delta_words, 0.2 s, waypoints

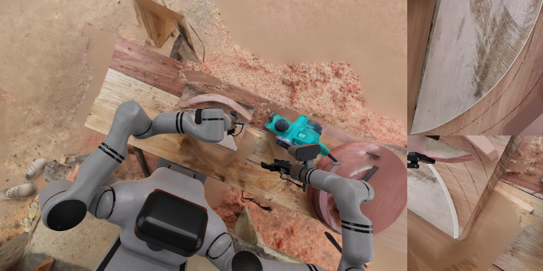R 281 744 -194, -30 95 -3, 95 30 11, 62. L 133 771 -25, 34 94 -3, 10 0 99, 30. Camera 908, 0 99 -10, 100 0 0

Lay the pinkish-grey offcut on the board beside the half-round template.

R right 0 open 1 L down 14 away 1 tipaway 0 close 30
